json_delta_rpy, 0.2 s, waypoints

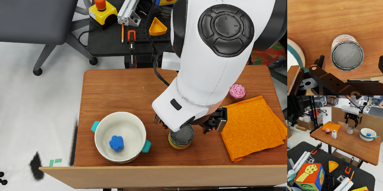R 653 35 81, 1 1 -100, 12 99 1, 89. Camera 853 -56 645, -46 -2 -89, -2 100 -2

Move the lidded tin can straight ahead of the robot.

{"arm": {"position": {"x": 4.6, "y": -5.8, "z": -4.1}, "rotation": {"roll": -0.2, "pitch": 1.1, "yaw": -0.1}}}
